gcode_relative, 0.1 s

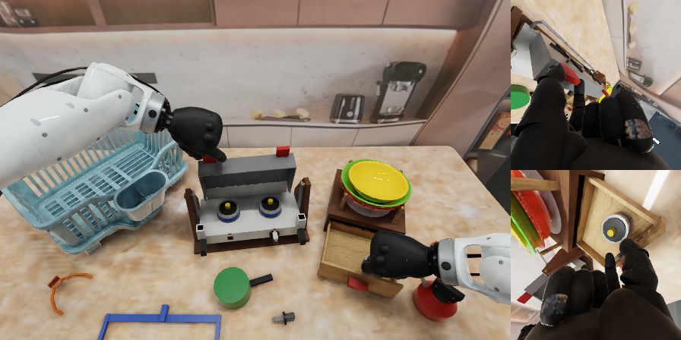R 379 -283 89, 11 -7 -99, -49 -87 1, 27, tips -5 -134 185, -6 -165 184, -10 -140 106, 3 -137 95, 18 -130 87. L 558 107 265, 15 2 -99, 13 -99 0, 27, tips -5 135 182, -4 174 179, -15 141 92, 4 140 85, 17 139 82. Camera 92 -13 692, 70 2 -71, 2 -100 -1

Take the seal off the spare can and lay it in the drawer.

T1 G91 G1 X0.0 Y0.0 Z0.0 A0.0 B0.0 C0.0 S25.0
T2 G91 G1 X0.0 Y0.0 Z0.0 A0.0 B0.0 C0.0 S0.0
